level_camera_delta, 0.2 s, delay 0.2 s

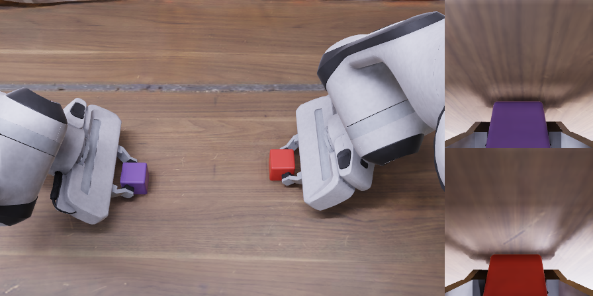R 114 773 489, -74 67 0, -1 -1 -100, 41. L -161 767 460, 74 68 -1, 1 1 100, 41. Camera 795, 0 83 56, 100 0 0

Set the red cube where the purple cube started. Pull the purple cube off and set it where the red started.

R500502500501500501459 L503503505501500499459
